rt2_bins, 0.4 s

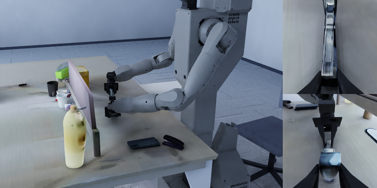R 466 -394 105, 25 93 -27, 97 -26 0, 29. L 502 -251 14, -19 -81 -55, -97 23 -1, 22. Camera 1019 1694 887, -33 -88 -34, -94 35 0

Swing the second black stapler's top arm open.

0 125 112 119 141 124 128 188 128 128 128 128 128 128 255
